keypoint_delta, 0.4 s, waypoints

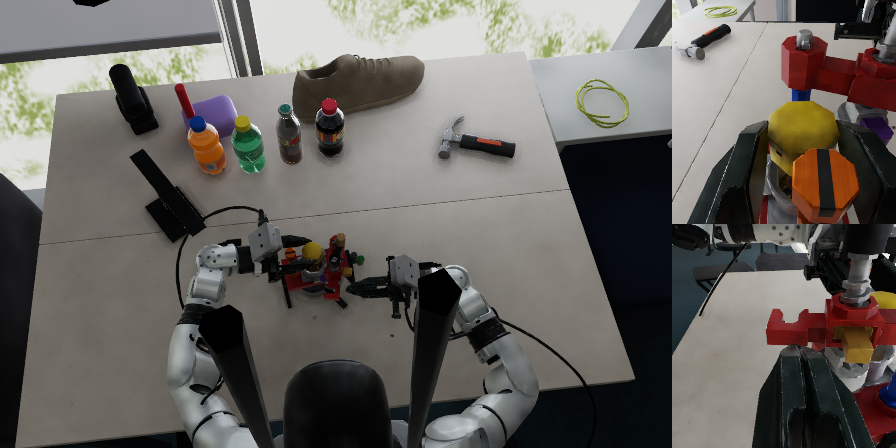R 23 900 316, -99 10 -3, -3 0 100, 0. L -58 902 388, 94 24 22, 23 1 -97, 36. Camera 1047, -1 90 44, 100 1 0

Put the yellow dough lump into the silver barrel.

R500500500500500500500500500 L500514499498503503500504495
